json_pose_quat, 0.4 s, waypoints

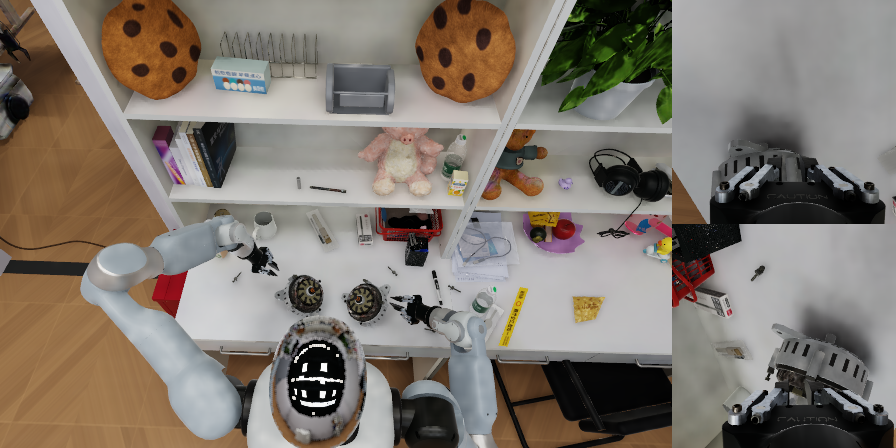R 405 -193 145, 53 59 -62, -79 6 -61, 18. L 493 203 132, 6 -41 -91, 97 -18 14, 19. Camera -143 -26 1368, 57 2 -82, 5 -100 1
{"right": {"position": [0.405, -0.193, 0.145], "rotation": [0.438, -0.684, 0.583, -0.011], "gripper": 0.018}, "left": {"position": [0.493, 0.203, 0.132], "rotation": [0.180, 0.760, 0.615, -0.108], "gripper": 0.019}}

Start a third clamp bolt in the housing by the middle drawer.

{"right": {"position": [0.414, -0.228, 0.129], "rotation": [0.469, -0.761, 0.439, -0.090], "gripper": 0.019}, "left": {"position": [0.483, 0.269, 0.108], "rotation": [0.306, 0.687, 0.658, -0.050]}}
